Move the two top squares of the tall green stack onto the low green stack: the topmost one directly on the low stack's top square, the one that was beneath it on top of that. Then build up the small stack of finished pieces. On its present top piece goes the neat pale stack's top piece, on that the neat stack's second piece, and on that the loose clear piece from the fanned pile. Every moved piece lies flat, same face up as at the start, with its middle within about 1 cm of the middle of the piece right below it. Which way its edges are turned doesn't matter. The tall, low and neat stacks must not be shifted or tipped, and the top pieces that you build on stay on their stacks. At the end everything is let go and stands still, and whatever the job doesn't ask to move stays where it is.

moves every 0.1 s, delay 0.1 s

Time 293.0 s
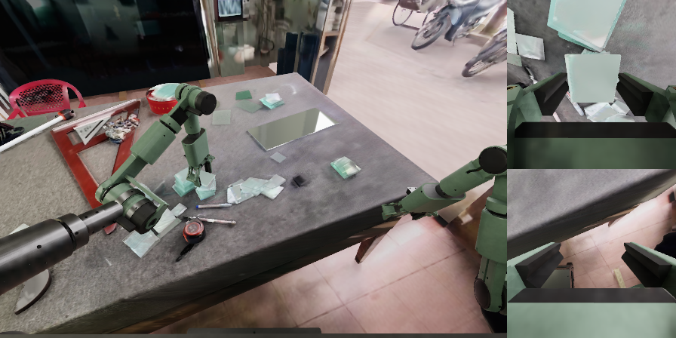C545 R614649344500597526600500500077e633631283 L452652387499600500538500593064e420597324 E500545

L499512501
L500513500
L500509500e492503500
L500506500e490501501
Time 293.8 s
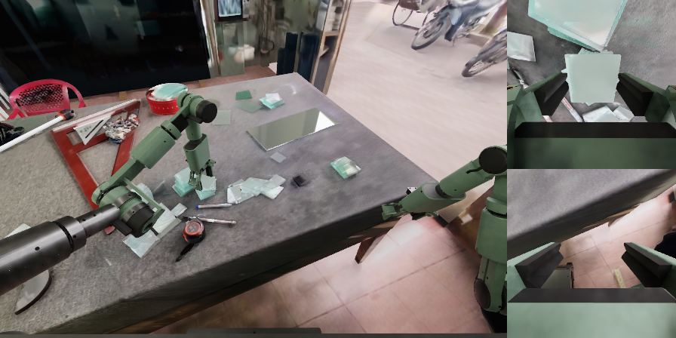C545 R614649344500597526600500500077e633631283 L452658388499600500538500592064e418599324 E500545

L500500500500499500514
L500500500500500500510
L500500500500500500508
hold
hold
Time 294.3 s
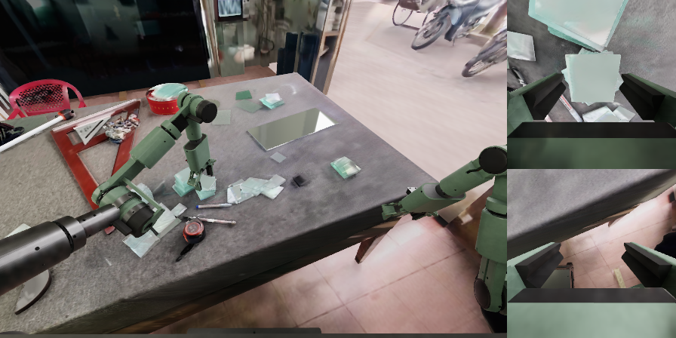C545 R614649344500597526600500500077e633631283 L452658388499600500538500593072e418598324 E500545

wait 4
L500495500
L500490500
L498479501500502500500
L495470502500503500500
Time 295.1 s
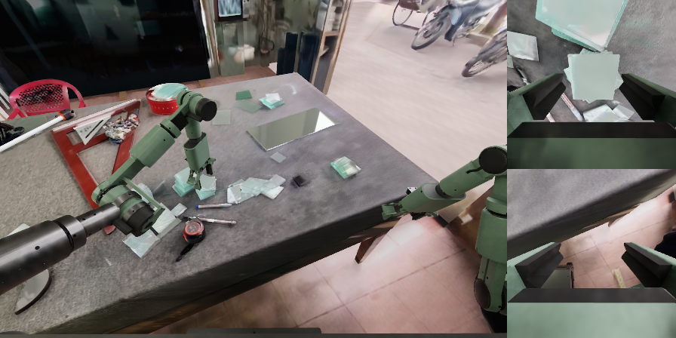C545 R614649344500597526600500500077e633631283 L452655387499600500538501592072e417597325 E500545

L480473508501512500500
L465478513501522500500e468486514
L462491514500520500500e466490511
L463502513500518500500
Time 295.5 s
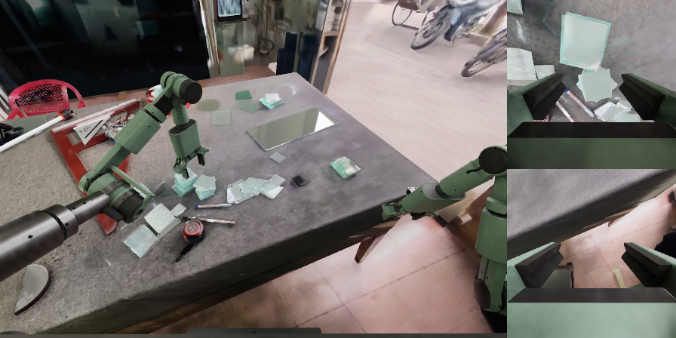C545 R614649344500597526600500500077e633631283 L442645391500600500558500581072e410593329 E500545

L476512508500512500500
L487518504500505500500
L496515501
L499510500
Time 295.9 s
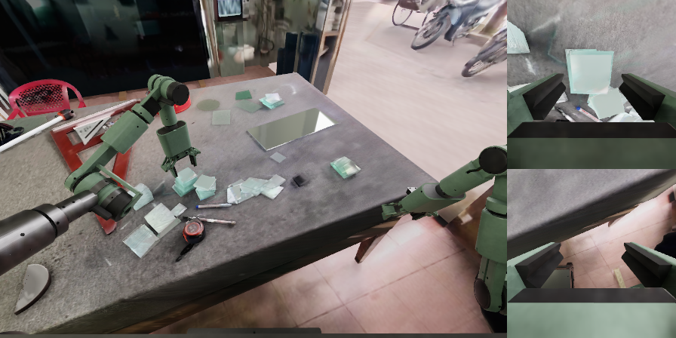C545 R614649344500597526600500500077e633631283 L433650394500600500570500571072e403593329 E500545

L500505500
hold
hold
hold
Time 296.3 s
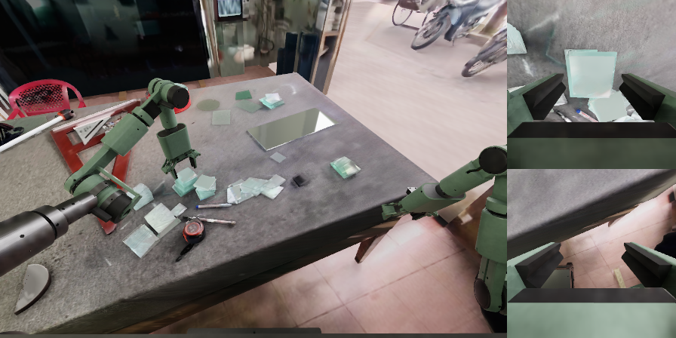C545 R614649344500597526600500500077e633631283 L433651394500600500570500571072e402594329 E500545

L500504500
L500507500
L500506500
L500505500
L500503500
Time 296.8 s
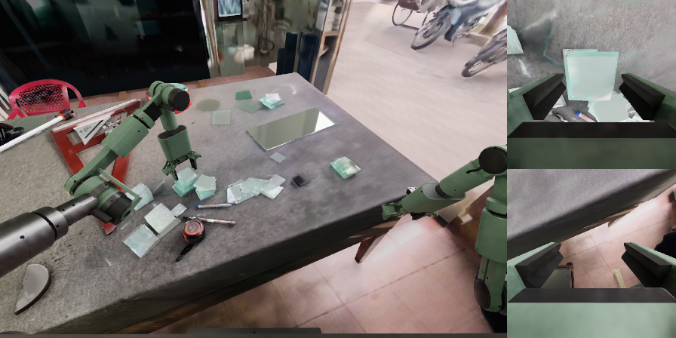C545 R614649344500597526600500500077e633631283 L433653394500600500570500571072e402595329 E500545

L499501500
hold
hold
L500500500500501500484
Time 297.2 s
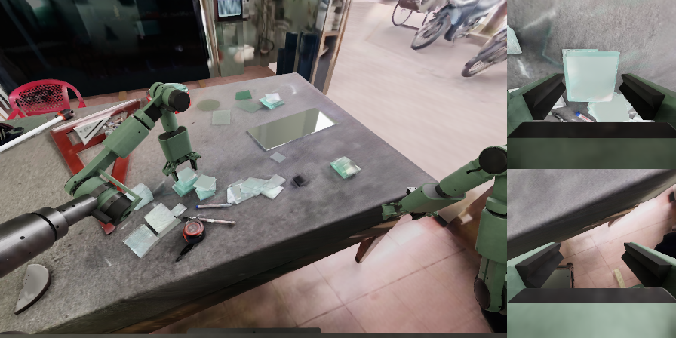C545 R614649344500597526600500500077e633631283 L433654394500600500570500571072e402595328 E500545

L500500500500501500484
L500500500500500500488
hold
hold
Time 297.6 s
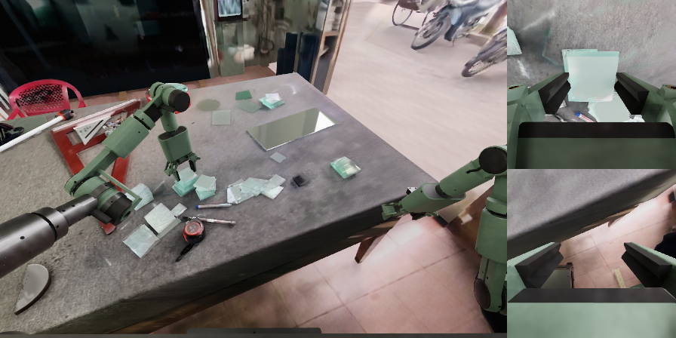C545 R614649344500597526600500500077e633631283 L433654394500600500571500570060e402595328 E500545

hold
L500500500500500500507
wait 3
L501495499
L502490499
L513490496500494500500
L524491492500489500500
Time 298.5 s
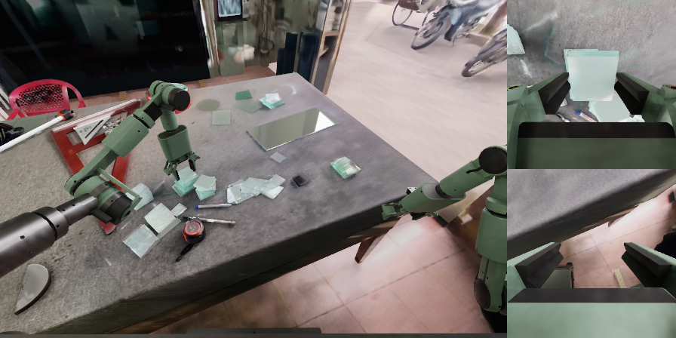C545 R614649344500597526600500500077e633631283 L434652394500600500569500572060e403595328 E500545

L531495489500487500500
L534499488500484500500
L529501490500488500500
L523503492500492500500
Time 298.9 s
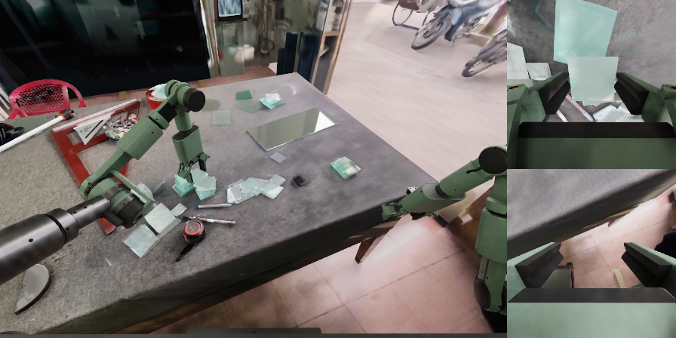C545 R614649344500597526600500500077e633631283 L448650389500600500551500586060e412595327 E500545

L513505495500494500500
L506506498
L502503499
Le496498502
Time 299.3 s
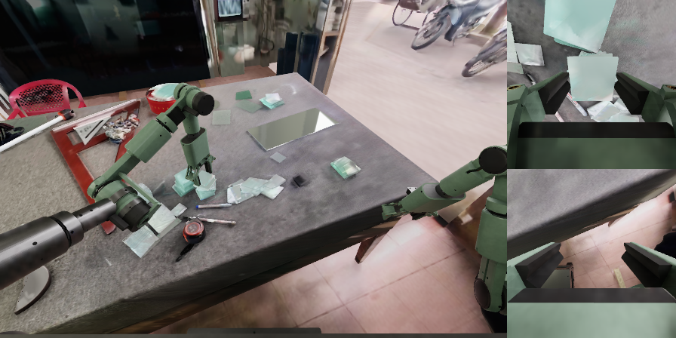C545 R614649344500597526600500499077e633631283 L452652388500600500546500589060e415596326 E500545

Le495497503
hold
hold
hold
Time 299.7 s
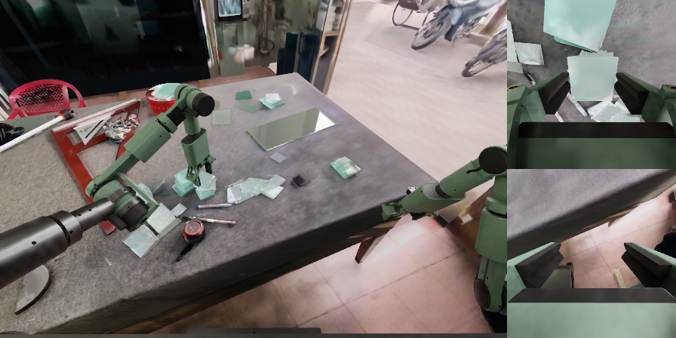C545 R614649344500597526600500500077e633631283 L452652388499600500546500589060e415596327 E500545

L500503500
L500507500
L500510500
L500510500
L500507500
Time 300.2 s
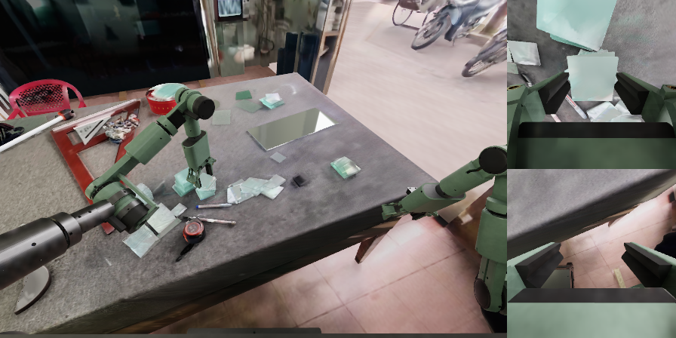C545 R614649344500597526600500500077e633631283 L452655388500600500546500589060e414597326 E500545

L500504500
L500502500e495498502
Le495497503
hold
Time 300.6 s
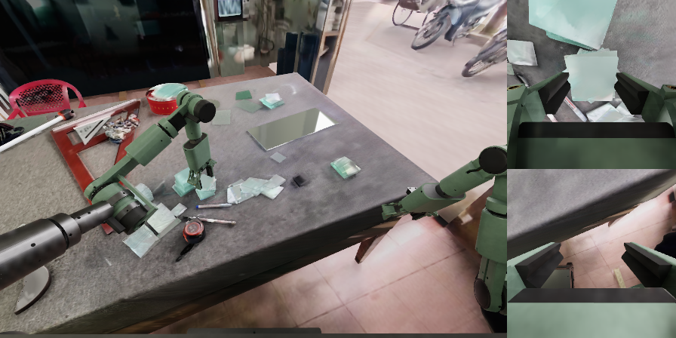C545 R614649344500597526600500500077e633631283 L452657388500600500546500589060e413597326 E500545

hold
hold
L500500500500499500514
L500500500500499500509
L500500500500500500506
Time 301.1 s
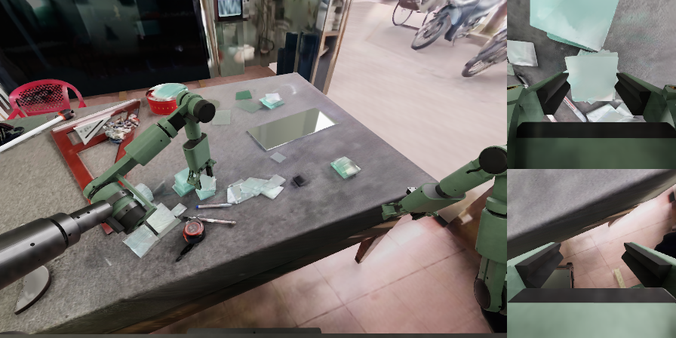C545 R614649344500597526600500500077e633631283 L452657388499600500545500589065e413597326 E500545

hold
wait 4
L500494500
L500488500
L496478499500505500500
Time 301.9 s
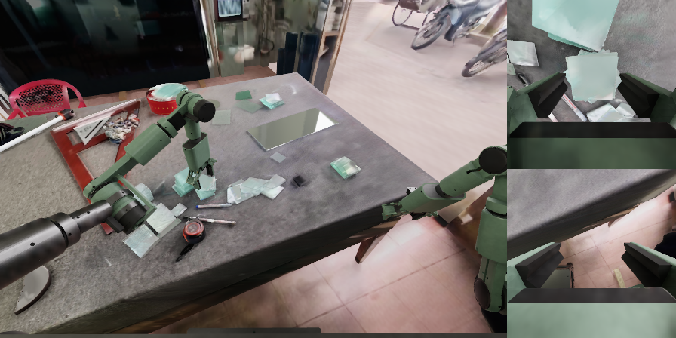C545 R614649344500597526600500499077e633631283 L452655388499600500546500589068e412596327 E500545

L493469498500509500500
L475470495500520500500
L458475492500532500500
L447488490500539500500
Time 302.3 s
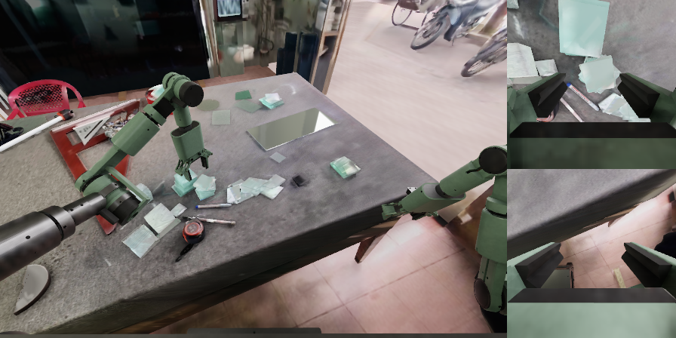C545 R615649344500597526600500499077e633631283 L442642386500600501572500570068e403594329 E500545

L444498488500543500500
L442501487499545501500
L441501487500546501500
L442501488500543500500
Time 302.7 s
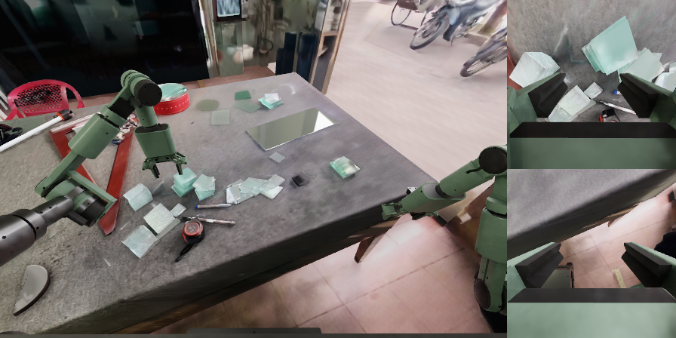C545 R614649344500597526600500499077e633631283 L421641381500600500599500513068e383595326 E500545

L443501488500541500500
L451503489500533500500
L457505491500525501500
L470512494500516501500
